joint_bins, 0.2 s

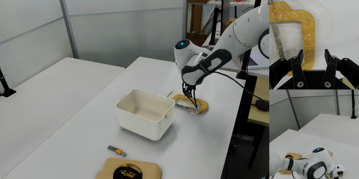R joints -10 8 -15 -126 -26 137 -7, 484 -296 66, -6 -34 -94, 1 -94 34, 55. Camera 138 710 787, 49 -67 -55, -83 -55 -7

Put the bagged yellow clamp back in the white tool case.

129 131 127 128 127 131 128 159
